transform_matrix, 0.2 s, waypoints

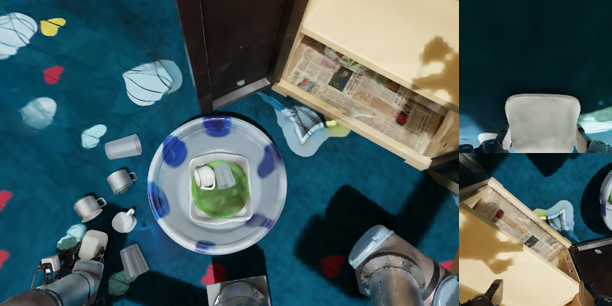R 376 -274 622, 47 3 -88, -2 100 3, 87. L 228 681 24, 68 -29 -67, 37 93 -3, 75. Camera 209 219 1101, 24 -4 -97, -14 -99 0
right matrix: -0.882 -0.021 0.470 0.376 -0.007 0.999 0.033 -0.274 -0.471 0.026 -0.882 0.622; gripper: 0.087
left matrix: -0.630 0.369 0.683 0.228 0.228 0.929 -0.291 0.681 -0.742 -0.028 -0.670 0.024; gripper: 0.075

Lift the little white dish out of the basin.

right gripper: 0.088
left matrix: -0.630 0.368 0.683 0.227 0.227 0.929 -0.292 0.681 -0.742 -0.029 -0.669 0.024; gripper: 0.088
